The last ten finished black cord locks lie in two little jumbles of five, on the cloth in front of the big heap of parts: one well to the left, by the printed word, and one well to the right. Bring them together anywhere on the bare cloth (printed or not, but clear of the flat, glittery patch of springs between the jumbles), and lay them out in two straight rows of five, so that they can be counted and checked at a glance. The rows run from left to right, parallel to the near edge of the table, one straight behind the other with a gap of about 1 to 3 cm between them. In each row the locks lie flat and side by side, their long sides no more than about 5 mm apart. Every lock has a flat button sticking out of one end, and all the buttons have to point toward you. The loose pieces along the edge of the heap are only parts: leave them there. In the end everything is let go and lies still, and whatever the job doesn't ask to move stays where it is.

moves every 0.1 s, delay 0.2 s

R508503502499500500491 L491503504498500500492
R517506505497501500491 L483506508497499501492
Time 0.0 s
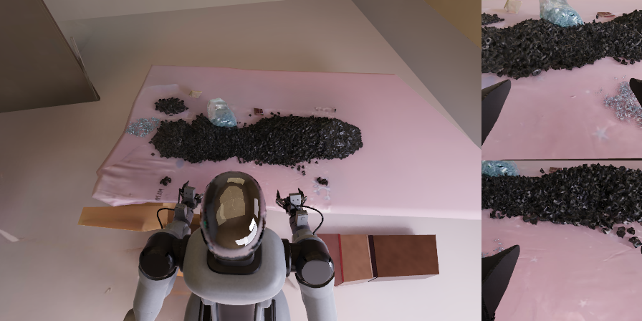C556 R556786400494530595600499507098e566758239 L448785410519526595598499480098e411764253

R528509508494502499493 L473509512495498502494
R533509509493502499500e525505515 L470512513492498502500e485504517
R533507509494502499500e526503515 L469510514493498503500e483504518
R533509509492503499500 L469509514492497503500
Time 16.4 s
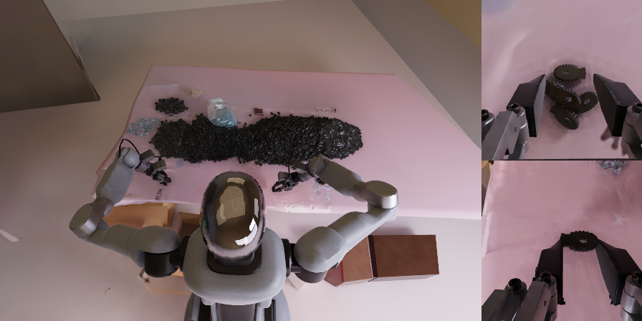C556 R542817415437578503504499600029e618710342 L399817432539591516537501407044e365731333

L503508501
L502507500
L501505500
L501504499
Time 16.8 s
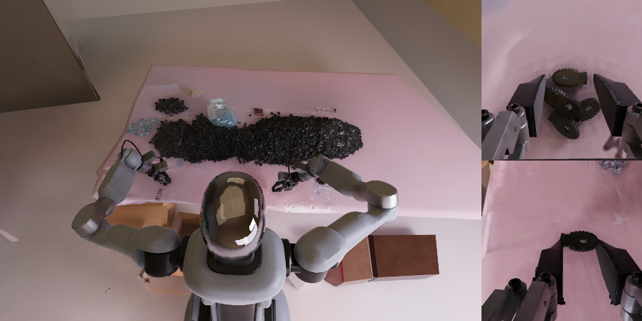C556 R542817415437578503504499600029e618710342 L400820432539591516537501407044e366732333

L502504499
L502504500
L502504500
L501504500
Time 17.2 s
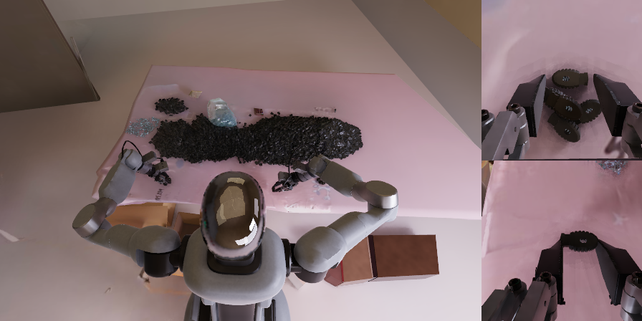C556 R542817415437578503504499600029e618710342 L401821432539591516537500407044e366732334

L501504500
L502504500
L500500500
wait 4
L500501499500501500500
L500501499500501500479
L500501499500500500479
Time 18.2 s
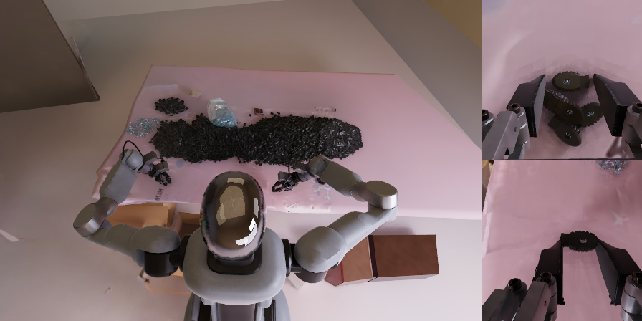C556 R542817415437578503504499600029e618710342 L401821433539591516536501407041e367733334

L500501500500500500486
L500501500500500500495
L500500500500500500495
L500500500500500500495
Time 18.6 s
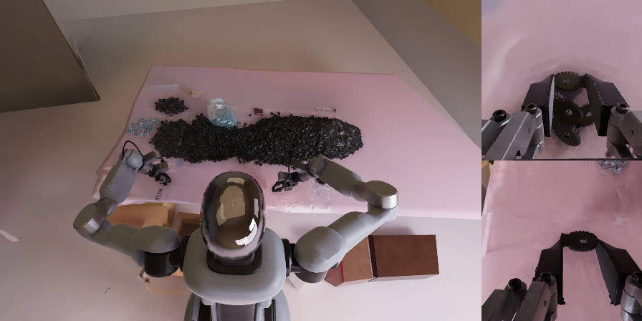C556 R542817415437578503504499600029e618710342 L401821432539591516536500407029e367733334

R501503500499499501500 L500500500500500500505
R502506500498498501500 L500499500
R503507500 L499492500
R502507501 L498485499
R501506499 L497476499
R500505499 L497471500
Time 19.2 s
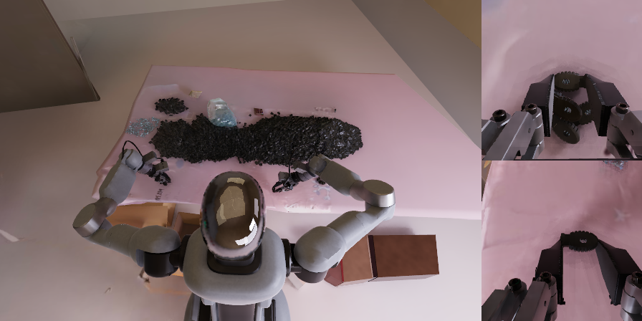C556 R543819415437577501502501600029e617711344 L400820432539591515537500407029e366732333

R500502500 L497474501
L498479500
R500500499500499501514 L500488500
R500500499500499501507 L501494501
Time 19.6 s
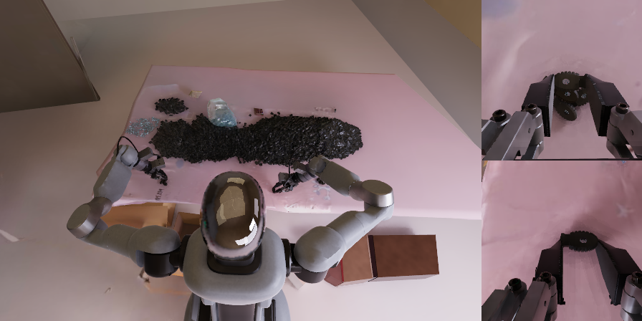C556 R543820415437577500502501600029e616712344 L398811431539591515537500407029e364728332

L502497500
L502497500
L502497500
L502498500
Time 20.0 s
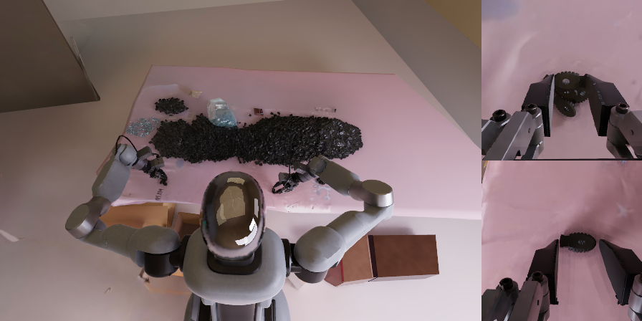C556 R543820415436577500502501600036e616712344 L398810431539591516536500407029e363728332

R501499500 L501498500
R502498500
R506494500
R508490501
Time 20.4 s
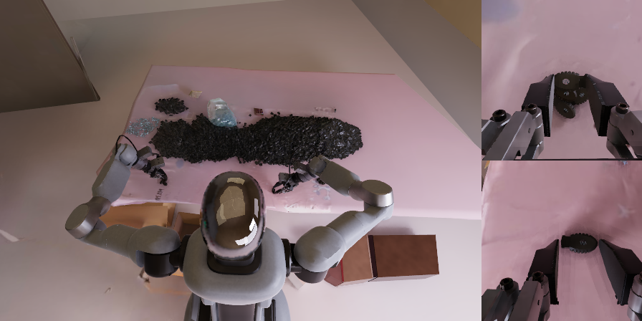C556 R543820415436577500501501600036e617712344 L398809431539591516536500407029e363728332

R509489501
R507490501 Le499494503
R506492501 Le499493503
R505492501
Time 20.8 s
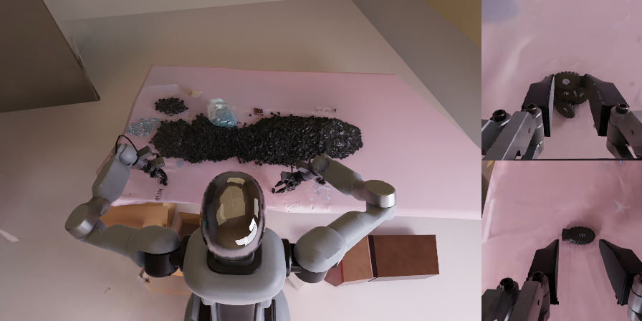C556 R546817414436577499501502600036e618710343 L399809431540590516537500407029e363727332

R503494501
R503494501
R503494501
R504493501
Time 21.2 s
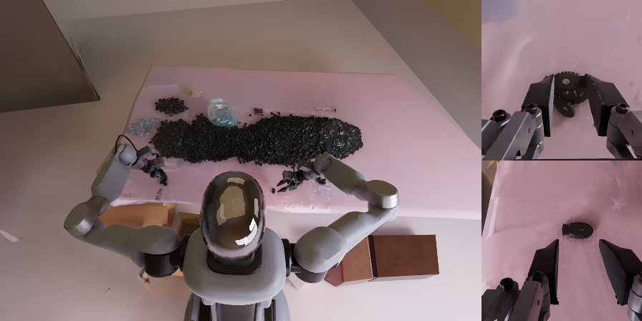C556 R547815414436577499501502600036e619709342 L398809431539591516537500407029e363726332

R503495502
R501497502
R500498501
R501498501
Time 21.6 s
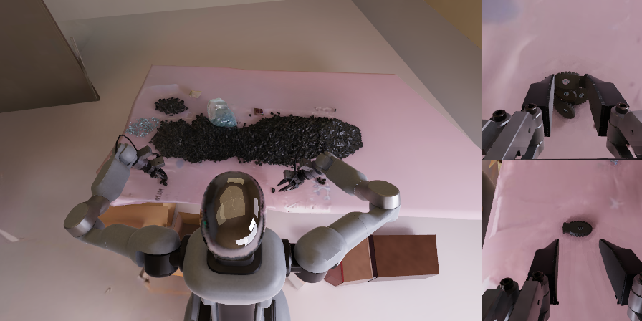C556 R548814414436577499501502600036e619709341 L398809431539591516536500407029e363726332

R501498501
R501499502
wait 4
R507493502500500500506 L510499498
R513487503500500500506 L521497495500501500500
R524485507500504496505 L541496489500504499500
R530487508499507492500 L554495485500505499500
R539489509497510486500 L564496482499506499500
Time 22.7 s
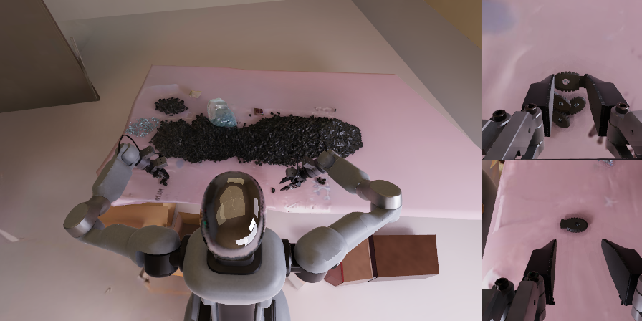C556 R554810416437578501503502600041e620706340 L406808430539591516536501407029e363726332

R545492510496513482500 L568496481499506499500
R547494511494515479500 L568498482500507499500
R546497510492516479500e498493505 L567499482500507499500
R543499511491516479500e492497515 L567501481500507499500
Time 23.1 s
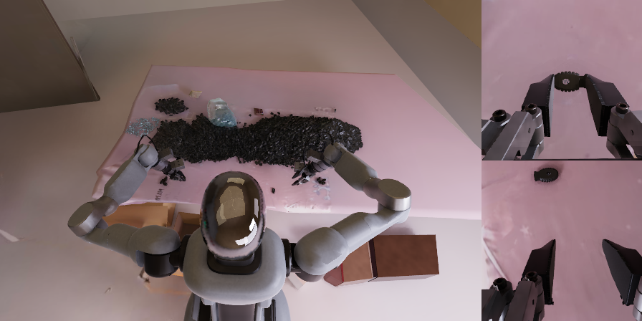C556 R575806422464593505526504597041e621700340 L434807424541590511528499404029e367731335

R543500512490517480500 L567500482500507499500
R546502512488517481500 L566500482500508498500
R551504513487517481500 L566500483500508498500
R548507512488514484500 L564501483500507499500
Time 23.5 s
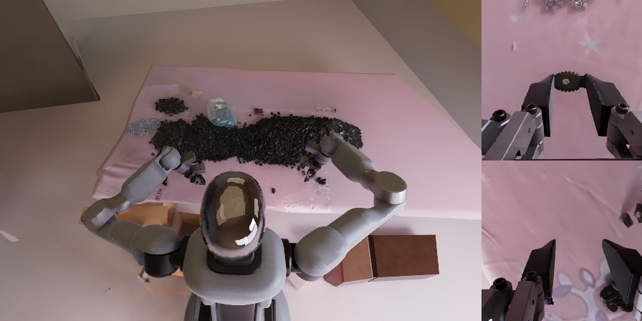C556 R590806426489599498547507588041e616699347 L458807419544590508519499402029e372733343

R543509511491512488500 L565500482500507499500e515453550
R535510506494509492500 L559501484500507501500e523455551
R527511503495506494500 L561502483500508501500
R514507501497503497500e486499513 L561502484500507500500
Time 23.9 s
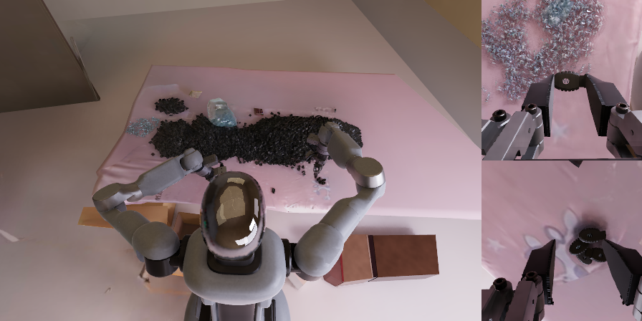C556 R605809431505599486562508578041e606699359 L485807413546589503511498401029e381727358

R506503500e492493508 L560503485500506500500
R507499499 L559504485500506500500
R504500500 L560503485500506500500
L559507486500504500500e553492525
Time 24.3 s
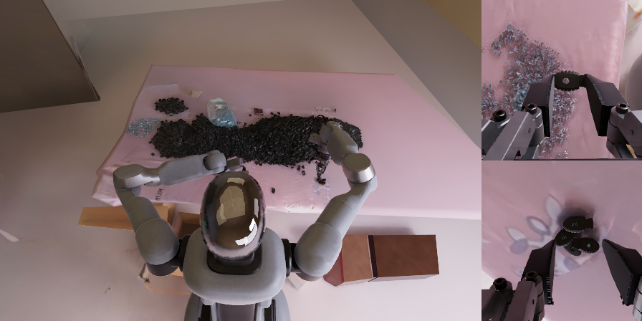C556 R609811431507598483564509576041e602699363 L511808406548588498501497400029e397720374

L557510488500504500500e554497520
Re497492503 L546515490501503501500
Re496491504 L538518493
R504499500 L525520494
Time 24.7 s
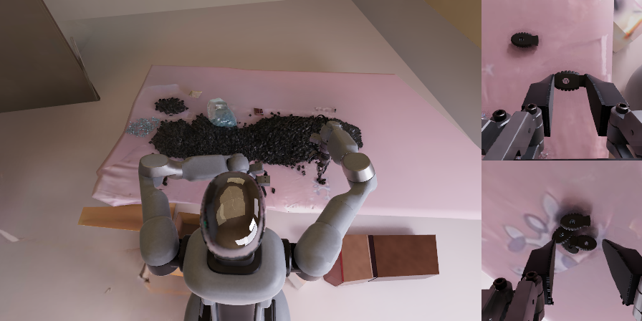C556 R608811431506598483564509576041e601698363 L535811402548588496495498400029e415719383

R500499500 L517518497e523495505
L507511501e513489505
L500503503
L499500502
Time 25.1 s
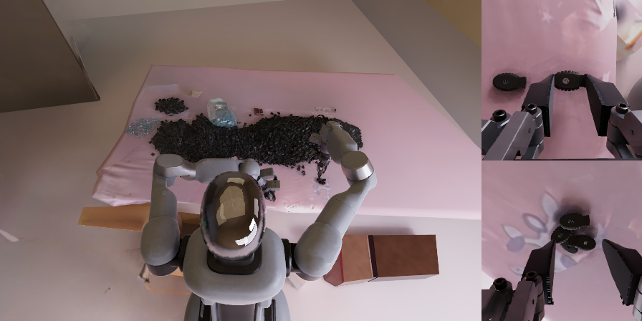C556 R609811431507598483564509576041e600697364 L543817400547588495495498400029e425721385

hold
hold
hold
hold
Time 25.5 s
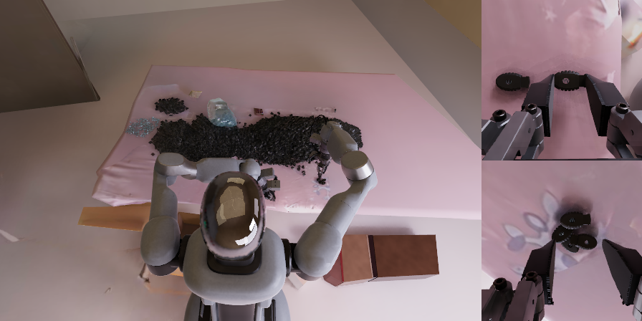C556 R609811431507598483564509576041e600697364 L543817400547588496495498400029e426720385

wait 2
R498507501 L500502500499501500500
R496514501500499500500 L500505501
R496519499 L500507503
R499518498500499500500 L500507502499500500500e509487504
R501513498 L500506500e510484505
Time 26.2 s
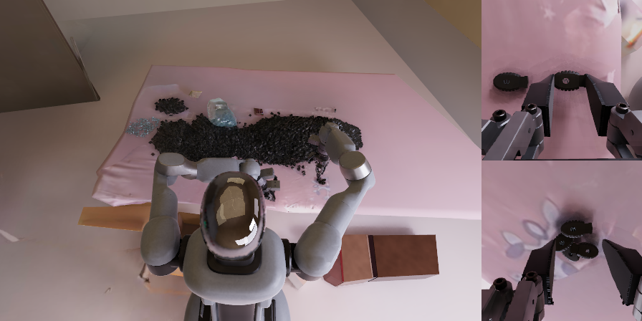C556 R607815431507598483563509577041e599699365 L542819400547588495495497400029e427719386

R501510498e495501504 L499503505
R500507499e494499505 L500501503
R504504498
R503501500500500500481 L501500501500500500514e505492502
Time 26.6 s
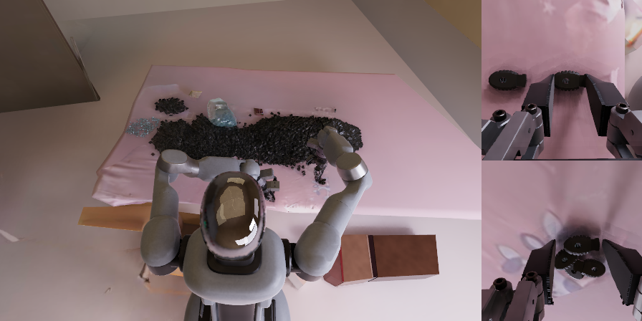C556 R607820431507598483562509578041e598701365 L542821400547588494494496400029e429716387

R502500500500500500481 L501500501500500500508e505492502
R501501499500500500486 L500500503501500500505
R501501499499500500494
R501501499499500500494
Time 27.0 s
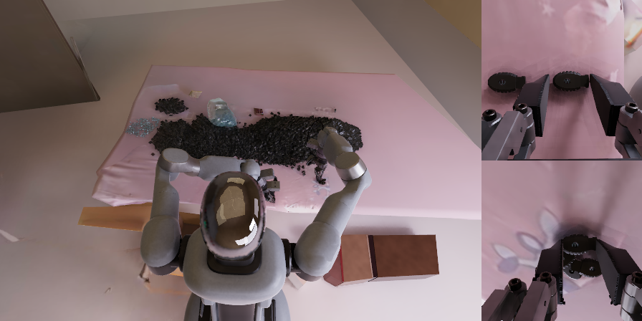C556 R607820431507598484562509578029e597701366 L543821400547588494494496400037e430715387

R501501499500500500494
R501500499500500500504 L499498500
R501499500 L499497500
R501492500 L496493500
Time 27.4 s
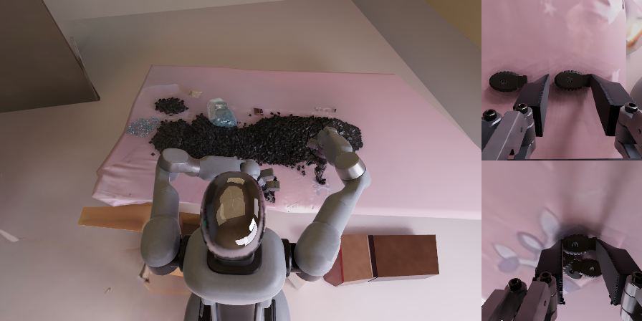C556 R607820431507598483562509578029e597700366 L542820401547588494494496400037e429714387

R500486501 L495489500e498482503
R499477503 L493486501e498478503
R499472503e501476500 L492485501
R499475503e499477501 L493488499
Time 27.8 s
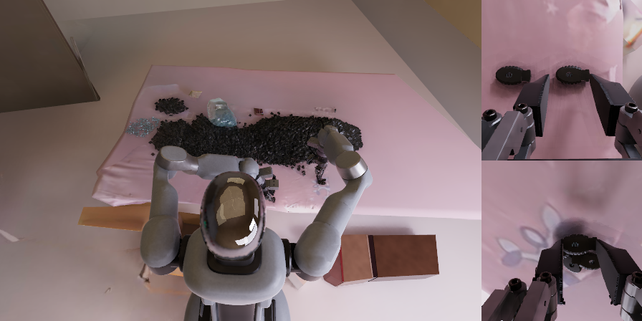C556 R607815431507598483562509578029e597697366 L541817401548588494495496400037e428710388

R501481502 L495490498
R499491500 L498494497e501489501
R499496501 L500497498e503491501
hold
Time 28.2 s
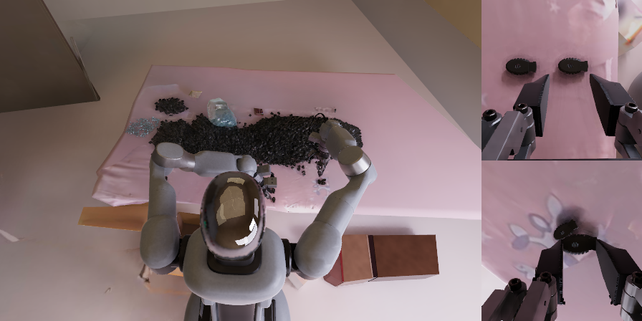C556 R607808432507598483562509578029e598692366 L538812401548588494495496400037e426706388

L500501498
hold
hold
hold
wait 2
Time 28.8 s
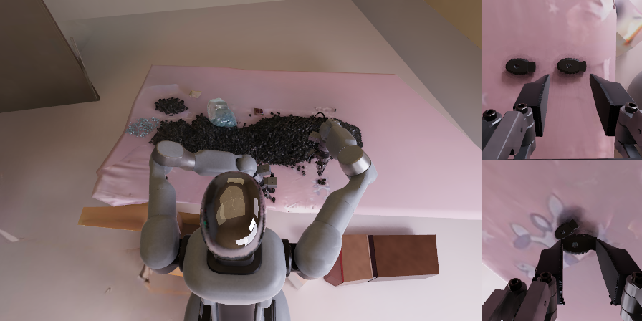C556 R607808432507598483562509578029e598691365 L538813401547588494495496400037e426704388

hold
R494498499502505501500 L491497502500500500506
R488496497504511503500 L481494504500500500506
R479495494506519506500 L469492508500494501500
R473496493508524507500 L465492508500489502500e470485495
R478497489508528503500e488445499 L455492509500482502500e460485491
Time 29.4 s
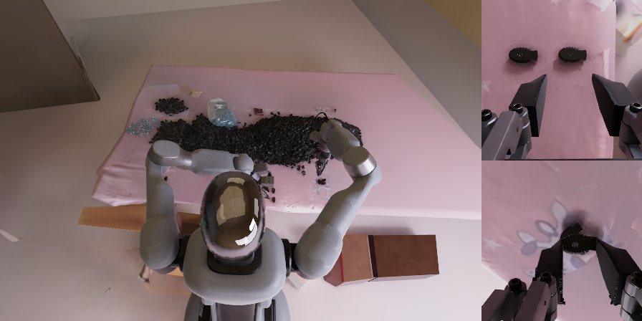C556 R600806432497599490575509565029e600684363 L530810403547588497501496400042e417701386

R481499484508532502500e492450493 L445492511500476503500
R480500482508535501500e500460486 L440496509499473504500
R479501482507536500500e509471481 L447495506499472503500
R476502481506534500500 L451497506499471502500e466496483
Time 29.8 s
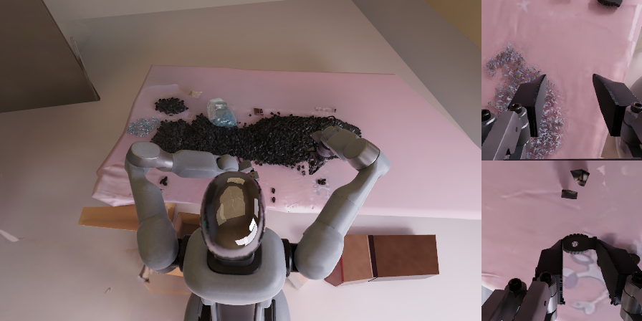C556 R593805431492600504593506536029e599672361 L510808409542590511532497405042e403698381

R475502483505531500500 L453499506498471502500e473492485
R473501488504530500500e501490494 L453499508498472503500
R474501490503529500500e501496497 L454500509498471503500
R476501490501529499500 L457500509498471502500
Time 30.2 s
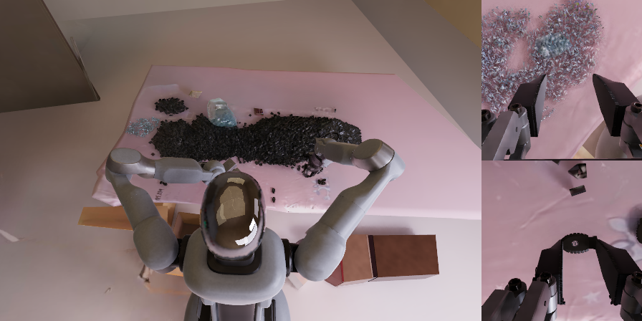C556 R586805426497599516599505487029e604667355 L489808412530592525569497428042e390698374

R475502490500530499500 L458500508498471502500e486497490
R471502492499530501500e548587469 L458499509498471502500e487498490
R468501494500532503500e532589476 L457499510498471502500
R469499496499534504500e513578487 L458500510497470501500
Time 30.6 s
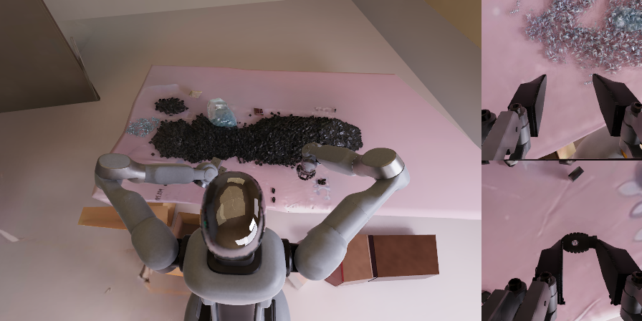C556 R579807421509598515585500448029e611680350 L471808415514594532593498464042e383698368

R469501493498534505500 L458500510497470501500
R471502494497532506500 L456499513497470501500
R473503495497530506500e490544503 L456500513497470500500e486511486
R473505495497531507500 L455500514498470500500e485514485
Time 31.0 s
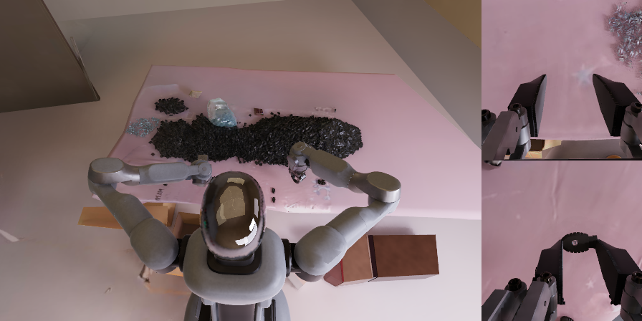C556 R567807418511599506546501411029e615708346 L452807418497596529599499512042e378700363

R472507494497531508500 L454501512497469500500
R473508493497527508500 L453500513497469499500
R475510493498523508500 L450500514498469499500
R478511494499515506500e492530492 L447502514498469499500e487513484
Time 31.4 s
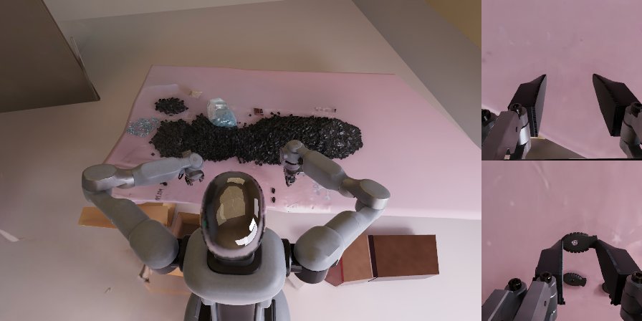C556 R558809415503600500510500401029e612720346 L436808421488597523587499549042e374704359

R479513494500509504500e491529493 L446504514498469499500e488517484
R480515494500504503500 L443507514498470498500
R483516494 L441507515498471498500
R491509497 L446507514499476499500
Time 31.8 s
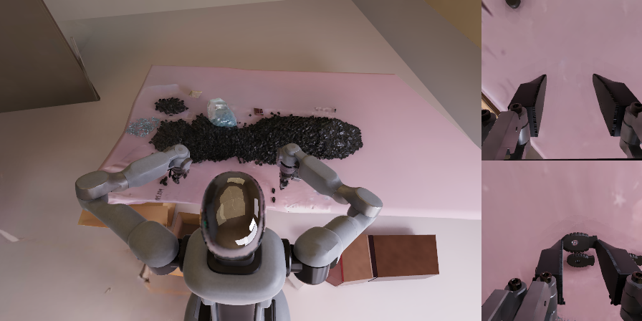C556 R550815413497600499495499400029e609730344 L415809425483598513559500581042e370707353

R497503498e493517495 L453508513499480499500e495518490
Re494517494 L466507509499486499500e497520491
R497501498 L473506506500490499500
L485503503500496500500
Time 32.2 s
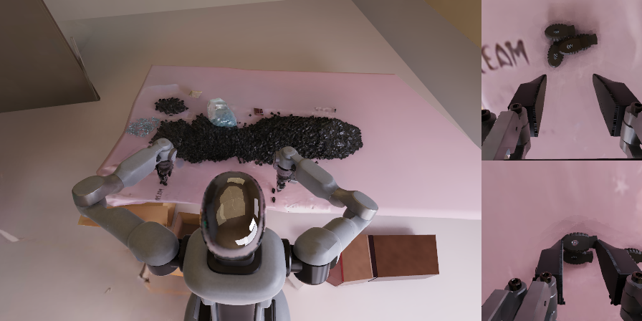C556 R548817412498600499495499400029e607734343 L397812429482598506534501594042e368711350

L493501501
hold
hold
hold
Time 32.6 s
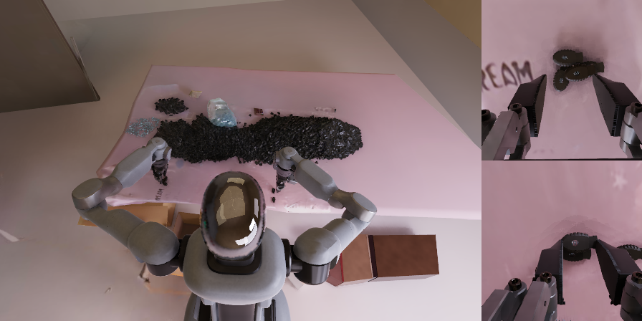C556 R547817412497600500495499400029e607736343 L393813430482598505531501595042e368713349

hold
hold
R500503501499502501500 L495506502
R501505501499504502500 L491512504500499500500
R500507501499504502500 L491516503
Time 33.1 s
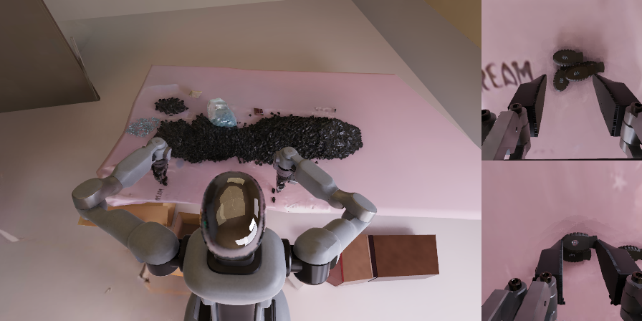C556 R548817412497600499494499400029e606737342 L393813430482598505531501595042e368713349

R500507501e495512495 L493517502500498500500e502517497
R500506500e494513496 L496514500e502519496
R498504499 L498510500
L499506501
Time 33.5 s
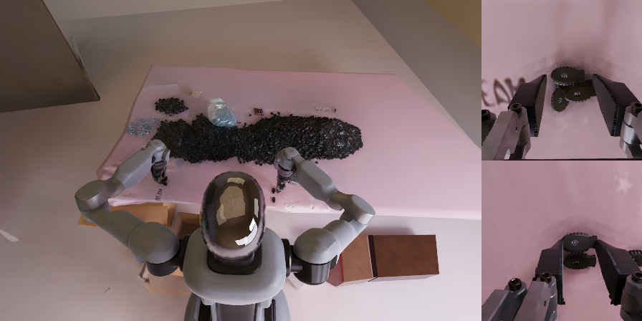C556 R548820412495600498491498400029e605739341 L390820430482598505529501596042e369717349

L499505501
R500500501500501500514 L500503501500501500480
R500500501500501500507 L500501501500501500480e500506498
L501500501501500500486e500506497
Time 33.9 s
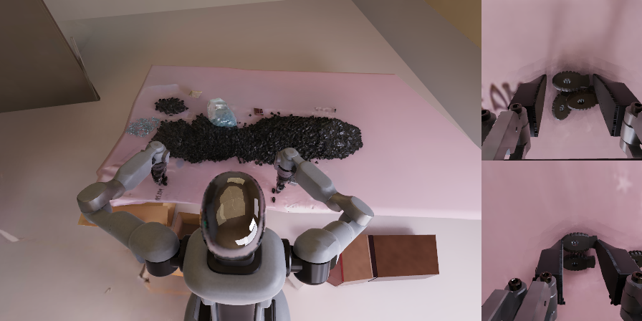C556 R548820413495600498490498400031e605740341 L389821431482598504529501596037e369719348

L501500500500499500495
L501500500500500500495
L501500500500500500494
R500499500 L500499500500500500504
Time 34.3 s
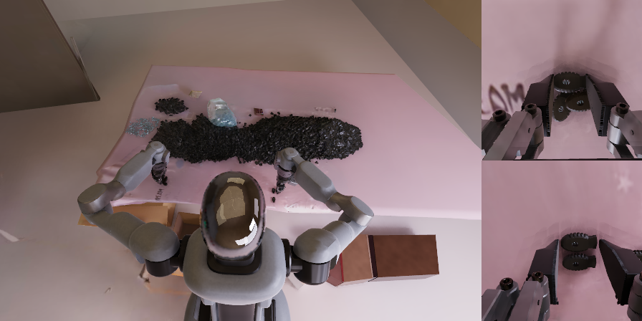C556 R548820413495600498490498401036e605740341 L389821431482598505529501596029e369721348

R500497500
R500492500 L501492500
R501487501 L501485499
R502483501e502498499 L502476501e496500494
R502482501e503496500 L503472500e496500494
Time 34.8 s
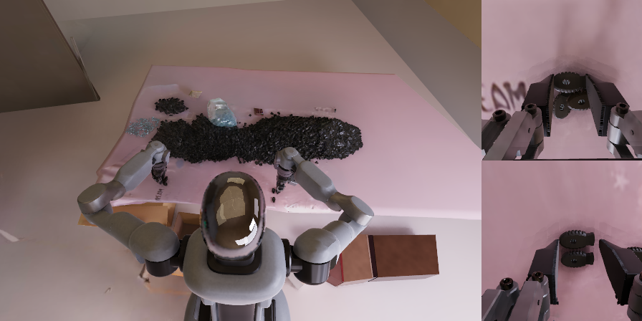C556 R548818412495600498490497401036e605739341 L390819430482598504529501596029e369720347

R500485500 L504477500
R501488500 L502483500
R500493500 L501490501
R500497500 L501496501
